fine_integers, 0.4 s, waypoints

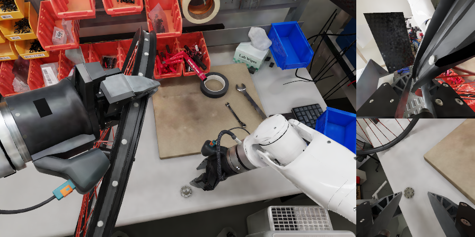R 463 -65 64, -1 59 -81, 83 -44 -33, 56. L 464 35 520, 55 -78 -31, 4 39 -92, 12. Camera 270 6 771, 49 -2 -87, -4 -100 0
46316,-6474,6424,-22478,-12137,-3869,5592,46402,3540,51996,-3820,21666,-14540,1199

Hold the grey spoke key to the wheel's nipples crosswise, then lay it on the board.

43948,-5405,6322,-22390,-16345,-3939,5448,48978,12985,57181,-7119,18297,-16456,0
